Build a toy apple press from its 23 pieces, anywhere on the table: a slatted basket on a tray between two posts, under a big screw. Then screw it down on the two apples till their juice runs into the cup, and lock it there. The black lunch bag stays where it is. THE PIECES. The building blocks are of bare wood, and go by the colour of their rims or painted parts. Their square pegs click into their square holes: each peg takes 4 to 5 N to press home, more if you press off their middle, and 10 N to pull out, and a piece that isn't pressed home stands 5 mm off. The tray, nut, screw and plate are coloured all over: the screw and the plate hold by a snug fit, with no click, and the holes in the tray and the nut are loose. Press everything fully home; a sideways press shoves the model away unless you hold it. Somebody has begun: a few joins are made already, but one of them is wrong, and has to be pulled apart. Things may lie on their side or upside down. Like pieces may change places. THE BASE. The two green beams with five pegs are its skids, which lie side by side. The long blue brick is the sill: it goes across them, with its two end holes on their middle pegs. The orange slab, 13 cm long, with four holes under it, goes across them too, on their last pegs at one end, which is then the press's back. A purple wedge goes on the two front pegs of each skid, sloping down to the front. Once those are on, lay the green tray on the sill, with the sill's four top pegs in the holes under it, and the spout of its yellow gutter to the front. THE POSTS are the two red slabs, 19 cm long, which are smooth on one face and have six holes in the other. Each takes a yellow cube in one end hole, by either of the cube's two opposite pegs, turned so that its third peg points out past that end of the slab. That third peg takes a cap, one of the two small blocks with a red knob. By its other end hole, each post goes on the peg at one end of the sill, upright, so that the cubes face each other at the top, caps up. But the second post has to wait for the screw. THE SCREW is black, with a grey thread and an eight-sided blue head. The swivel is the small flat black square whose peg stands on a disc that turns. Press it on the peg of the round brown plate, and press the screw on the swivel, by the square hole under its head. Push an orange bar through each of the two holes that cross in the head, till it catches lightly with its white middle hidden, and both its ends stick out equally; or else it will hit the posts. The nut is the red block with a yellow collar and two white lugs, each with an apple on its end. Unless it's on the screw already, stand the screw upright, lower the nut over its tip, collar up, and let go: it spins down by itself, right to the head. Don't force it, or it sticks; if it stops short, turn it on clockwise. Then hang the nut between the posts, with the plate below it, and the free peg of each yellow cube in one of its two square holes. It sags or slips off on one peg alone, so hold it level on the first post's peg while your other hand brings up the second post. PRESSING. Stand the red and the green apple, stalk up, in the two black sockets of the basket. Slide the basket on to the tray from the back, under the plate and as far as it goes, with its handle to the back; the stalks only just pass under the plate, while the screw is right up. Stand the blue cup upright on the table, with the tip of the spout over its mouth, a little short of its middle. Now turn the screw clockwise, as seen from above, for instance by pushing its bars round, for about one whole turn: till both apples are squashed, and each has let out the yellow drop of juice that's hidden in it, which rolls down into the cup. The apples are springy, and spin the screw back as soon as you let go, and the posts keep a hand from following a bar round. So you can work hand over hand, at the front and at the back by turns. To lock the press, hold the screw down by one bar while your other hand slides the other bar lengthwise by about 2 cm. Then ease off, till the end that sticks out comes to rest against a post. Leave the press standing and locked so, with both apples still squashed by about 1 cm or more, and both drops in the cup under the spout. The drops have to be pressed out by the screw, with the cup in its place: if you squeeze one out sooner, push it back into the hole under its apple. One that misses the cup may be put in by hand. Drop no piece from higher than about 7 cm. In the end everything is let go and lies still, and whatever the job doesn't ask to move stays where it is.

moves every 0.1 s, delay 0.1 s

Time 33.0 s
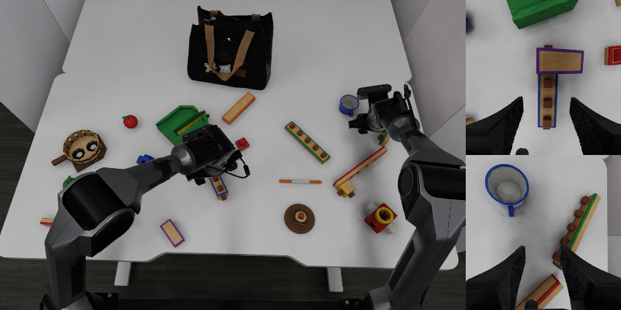C564 R605699374525588540597475495046 L489697335493598516591500542061

R527498512507522511500
R526498511507520510500
R523498509506518509500
R518498506505515508500
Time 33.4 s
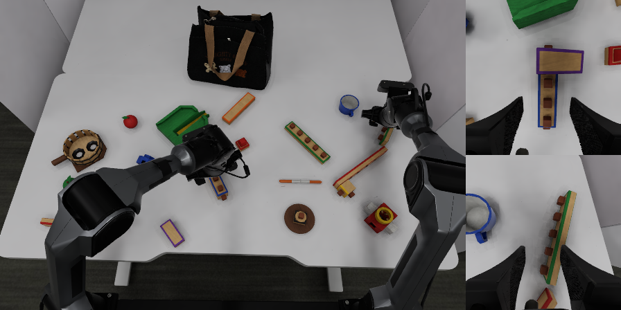C564 R615699378526587541594486470046 L489697335493598516591500542061

R509498504503510506500
R507498503502508505500
R506498503502507504500
R507498502502507504500
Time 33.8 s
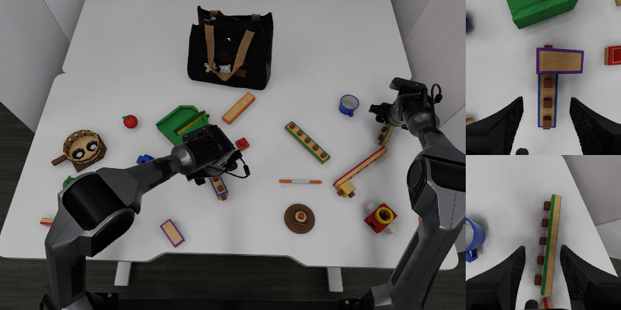C564 R619699380526587542591493459046 L489697335493598516591500542061

R507498501502507504500
R507498502502506504500
R506497502502506504500
R506497503502506503500
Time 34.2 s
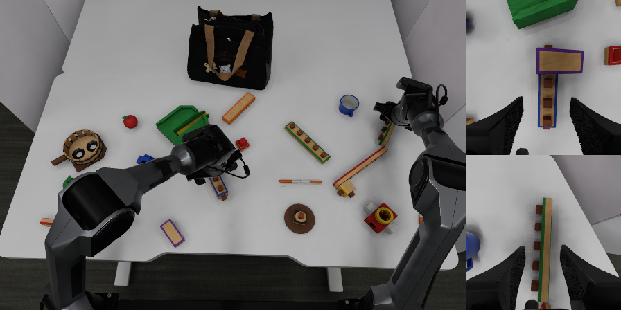C564 R623700380526587543588496453046 L489697335493598516591500542061

R503497502502504503500
R500498501501503502500
R499498500
R498497501
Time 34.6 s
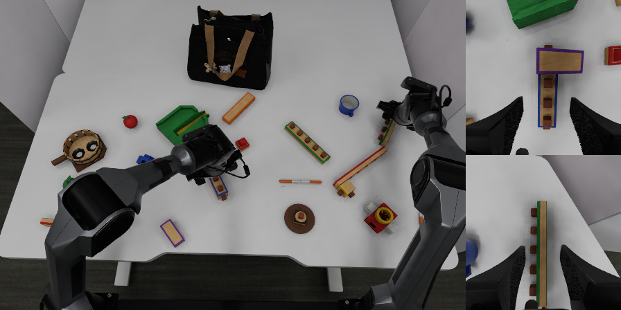C564 R624700380526586543586499449046 L489697335493598516591500542061

R498497501
R498497501
R498497501
R498497501
R498497501
R498497500
R498498499
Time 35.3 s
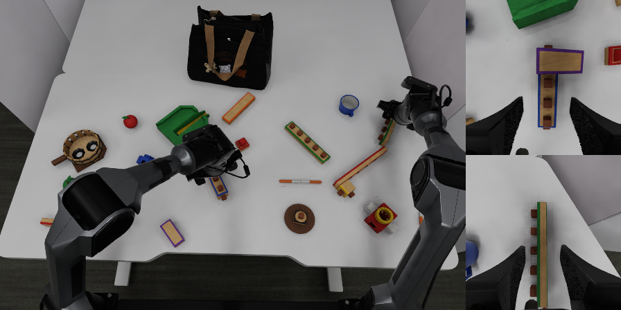C564 R624699381526586543586499449046 L489697335493598516591500542061

R498499499
R498498500
R498498500
R498498500
R498498500
R498498500
R498499500
R498498500
R498498500
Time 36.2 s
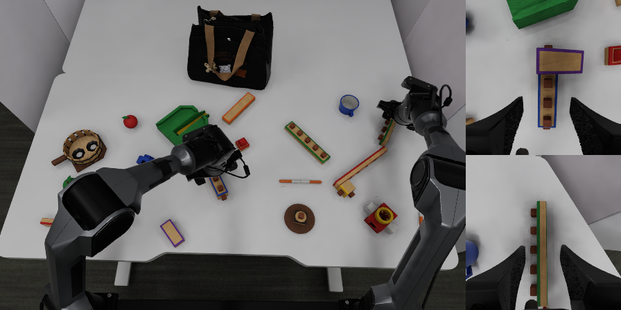C564 R624700380526587543586500448046 L489697335493598516591500542061

R498499500
R498499500
R498499500
R499498500
R499498500
R500504504 L500510502
R502509507 L500518503
R503512508 L499522504
R502511505 L498516503
R502510504 L496515502
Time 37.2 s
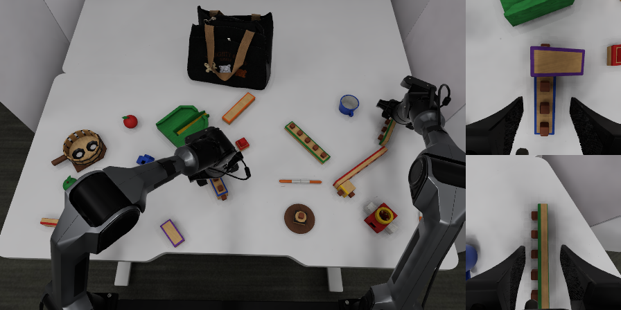C564 R625701382526586543585500448046 L490702336493598516591499542061

R502508505 L495514502501499501500
R503507505 L494514502
R503508504 L494514502
R503507504 L495513501
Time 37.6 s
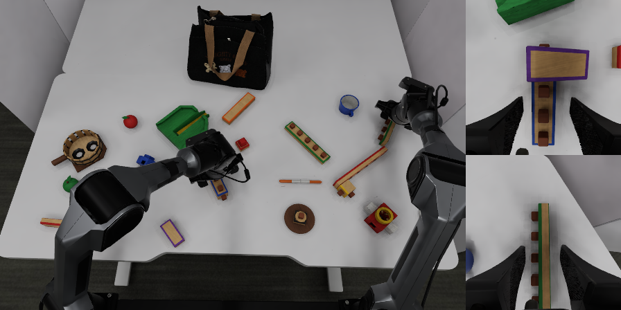C564 R625704383526587542585500448046 L490705337493598517591499542061

R503507504 L495513501
R503507504 L494512501
R503505503 L494510501
R503504503 L494507500
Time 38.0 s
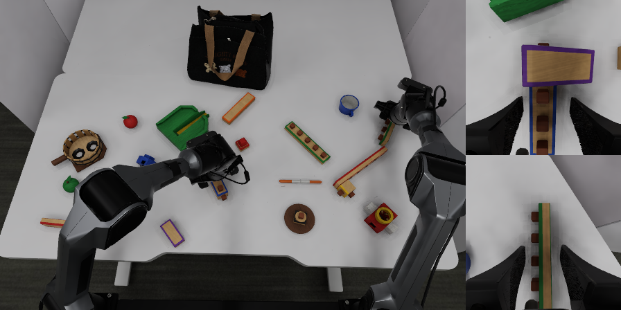C564 R625705384526587542585500448046 L490708338493598518591499542061

R503502502 L495505500
R503502502501500500482 L495504499499500500482
R503501502501500500482 L495504499499500500482
R503501502501500500492 L494504499499500500491
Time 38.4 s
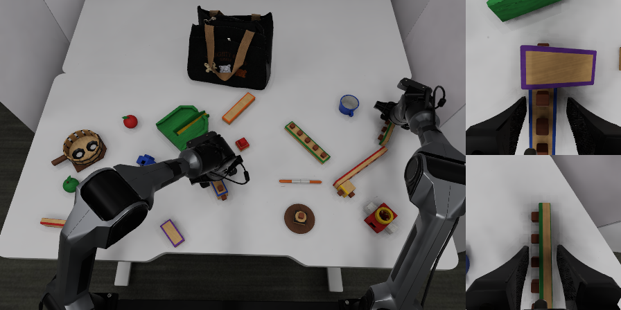C564 R625706384526587542585500448033 L490709338493598518591499542049

R503501501 L495503499
R503502501 L495503499
R503502501 L495503499
R503502501501499499472 L495503499499500501460
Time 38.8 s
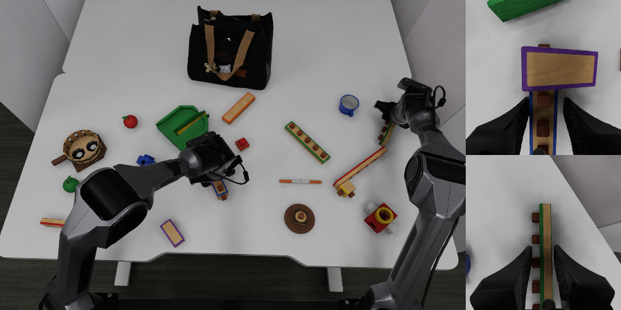C564 R625706384526587542585500448029 L489709338493598518591499542044

R503502501501499499472 L496503499499500501460
R503502501501499499485 L496503499499500500470
R503502501501499499485 L496503499499500501470
R503502501501500499485 L496503499499500501469
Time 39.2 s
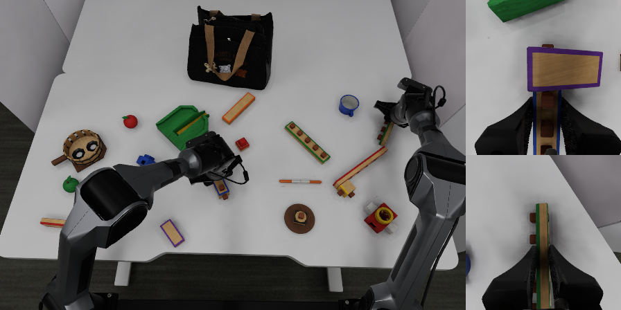C564 R625706384526587542585500448016 L489709338493598518591499542031

R503502500 L496503499
R502502500 L496503499
R502502499 L496503499
R502502499 L496502499
R502502499 L496502499
R502503499 L497502498
R502502499 L497502498
R502502499 L497502499
R502502499 L497502499
R502502499 L497502498
R502502499 L497502498
R502502499 L497502499
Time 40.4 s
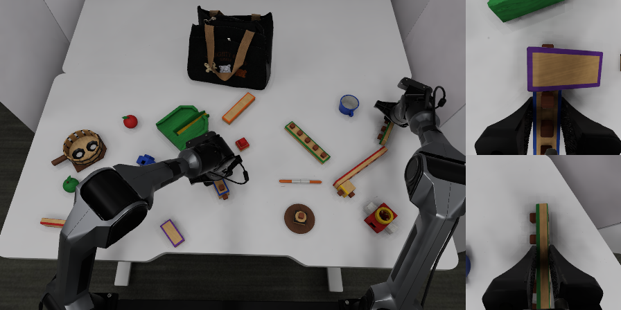C564 R626706385526586543585500448016 L489709338493598518591499542031

R501502499 L497502499
R501502499 L497502498
L497502498
L497502499
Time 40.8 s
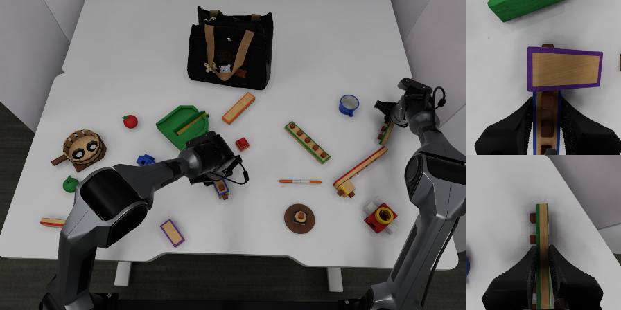C564 R626706385526586544585500448016 L489709338493598518591499542031

L497502499
L497502498
L497502498
L497502499
L497502499
L497502498
L497502498
L497502499
L497502499
R500487499 L495490498
R499473498 L493477497
R495462491500499500490 L482472494
R489451487501498501490 L473470491
R486451489503498501490 L472475490
R476462486503494502490 L468479489
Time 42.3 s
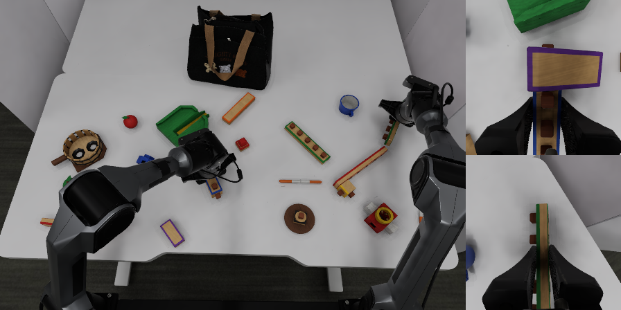C564 R626698381526587542586499449016 L483703337492598518591500541031

R466472482501489504490 L466480488
R461479481500487505490 L466480488
R458482484502485506490 L466480488
R456484487502484507490 L466480489502500497490
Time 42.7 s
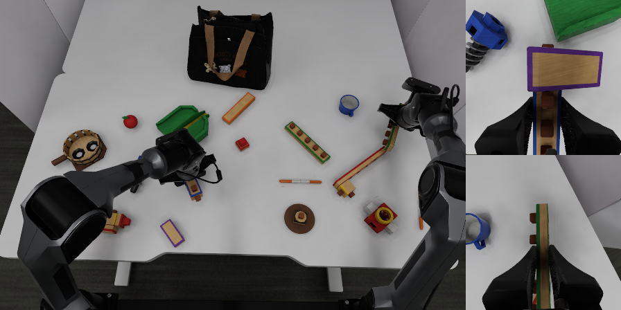C564 R618693373519589542590501457016 L470698333490598516591503542031

R457486489502484506490 L467481489502500498490
R457487488502484507490 L466481489502500498490
R456488487502484507490 L465480489502499498490
R457487487502485507490 L467481490502500497490
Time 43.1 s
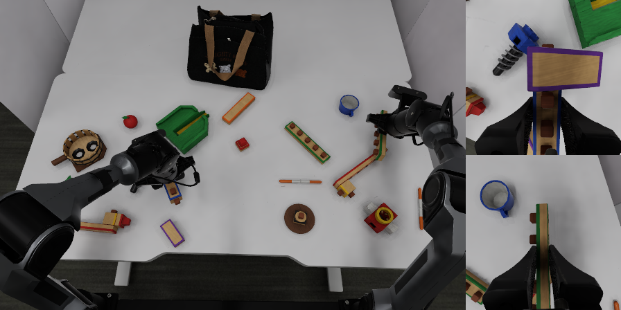C564 R608693367507591542595507470016 L460693330490598516591503541031

R456487487502484507490 L480486493502500497490
R454488485502483507490 L493491497
R457489485501484507490 L501495499
R456490483500484507490 L503495500
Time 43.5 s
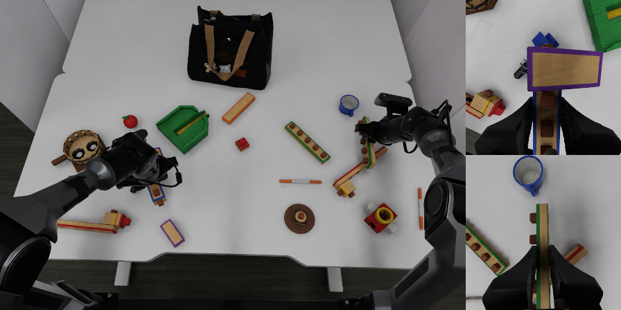C564 R595693361492591541598515488016 L450689328490598517591502541031

R454490481500484508490 L502495500
R456490482500484508490 L502495500
R455490481500483508490 L503495500
R453490480499483508490 L503495500
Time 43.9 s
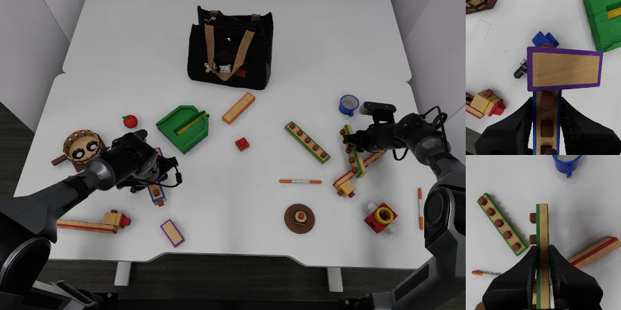C564 R583693354479591537598521503016 L450689327490598517591502541031

R456490481500484508490 L503495500
R455490481500484508490 L503495501
R453490479499483509490 L503495501
R456489480499484508490 L502496501
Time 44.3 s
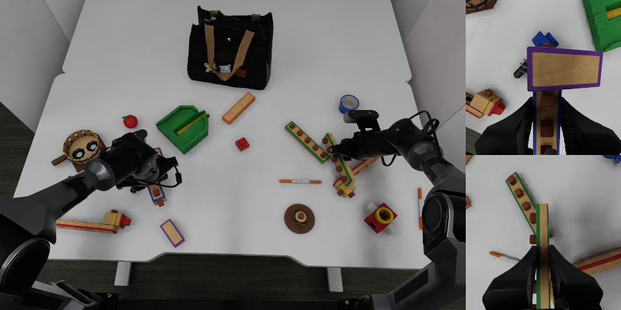C564 R571694348468589531594528518016 L451689327491598517591501541031

R455489479499483509490 L502497501
R454490478499483509490 L502497500
R455490478499483509490 L502497500
R454490477499483509490 L502497500
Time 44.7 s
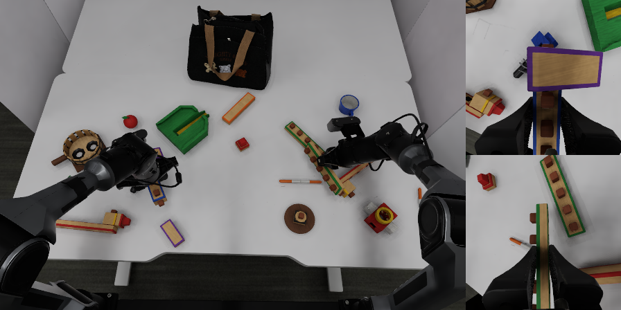C564 R560694342457588522588535532016 L451689327491598517591501541031

R453489476499483510490 L502497501
R456489478499484509490 L502497501
R456489477499483510490 L501497501
R454489476499483510490 L501497500
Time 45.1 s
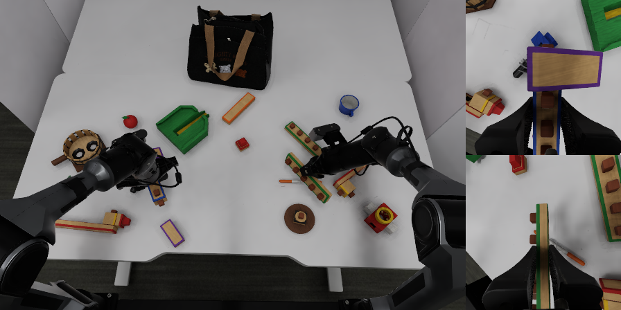C564 R548694335448585512579542545016 L451689327492598517591501541031

R457490476499484509490 L501498500
R456492475498483509490 L501498500
R455493474497482510490 L501498500
R457493475497484510490 L501498501
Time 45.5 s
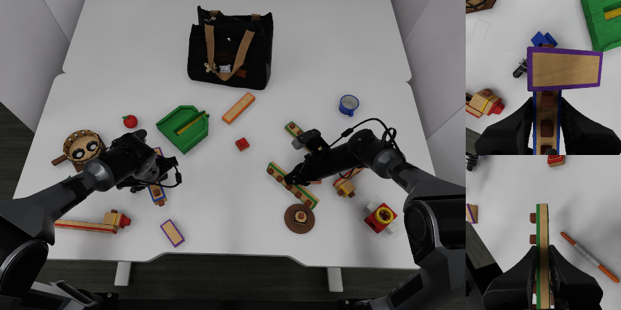C564 R536693329441581502567547557016 L451689327492598517591500541031

R456492474497483510490 L501498500
R455492474497483510490 L501498500
R458492475497484510490 L502498500
R457491476497484510490 L501498500
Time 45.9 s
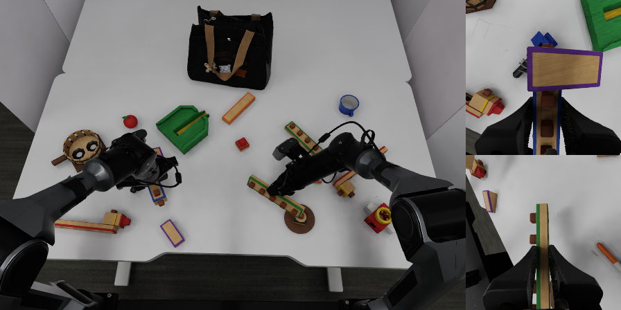C564 R524694321437577489553554565016 L451689327492598517591500541031

R455490476498483511490 L501498501
R457489477498484510490 L501498501
R457493475497483509490 L501498501
R457496474496483508490 L501498500
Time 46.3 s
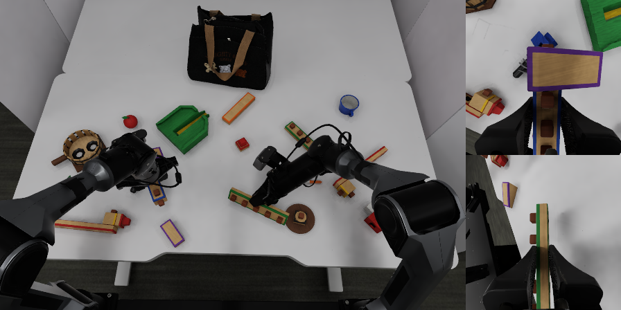C564 R513695314434572476539559571016 L451689327492598517591500541031

R458498474496484508490 L501498500
R463502477495486506490 L501498501
R469505480496489505490 L501499501
R474505483496491504490
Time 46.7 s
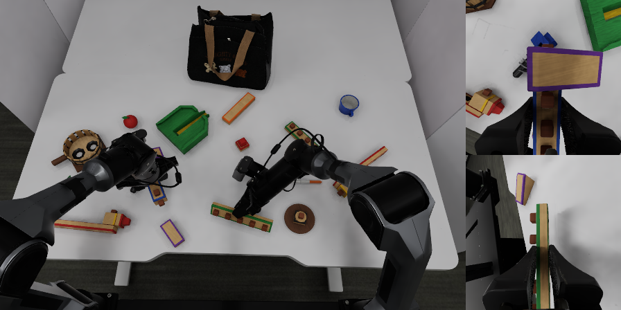C564 R503699308437568464526563573016 L451689327492598518591500541031

R480500488497493504490
R484499492498495504490
R486499493499496504490
R487499493499496504490
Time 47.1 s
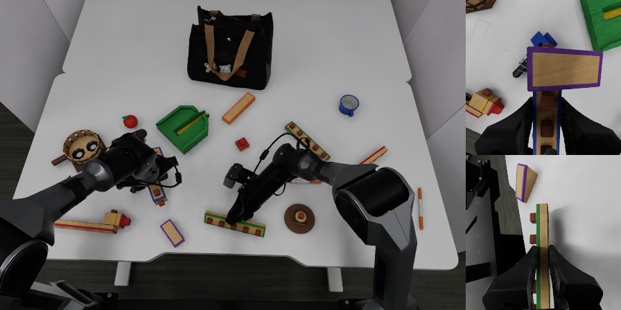C564 R499704305439568458522565573016 L451689327492598518591500541031

R487497495499497504490
R488497497500498504490
R489497498500498504490
R490500498500499504490
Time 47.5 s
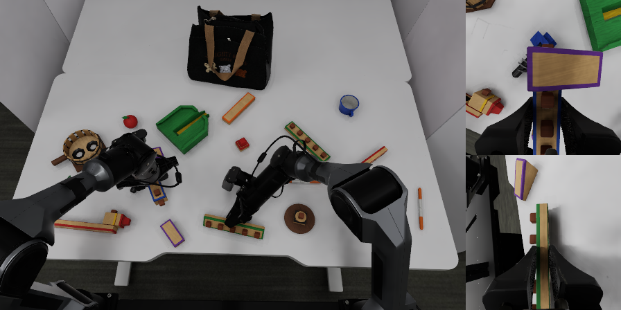C564 R498706304440567457521566573016 L451689327492598518591500541031

R490502498500499504490
R491503498500499503490
R492502498
R493501498
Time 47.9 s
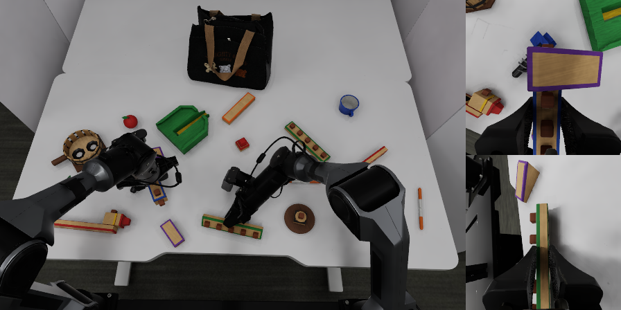C564 R497706304438565457518566573016 L451689327492598518591499541031

R493501498
R494501498
R494500498
R494500498
